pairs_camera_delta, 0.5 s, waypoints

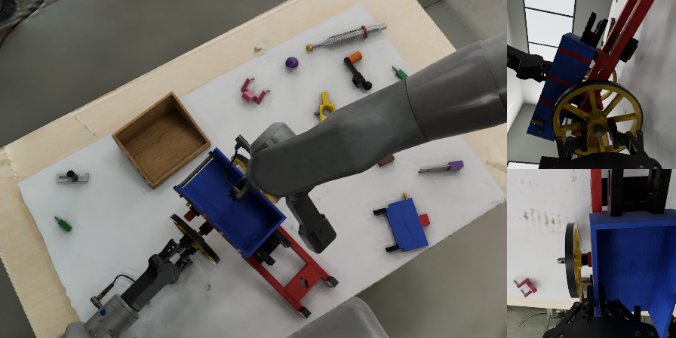R -11 20 943, -20 12 97, -69 69 -22, 5. L -114 135 983, 69 -69 22, 17 46 87, 26. Camera 1038, 0 -31 -95

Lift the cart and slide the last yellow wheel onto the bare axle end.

R: grip=-5 | L: position x=+5 y=-5 z=+2 rotation rx=+0.1 ry=-0.1 rz=-0.1 grip=-14
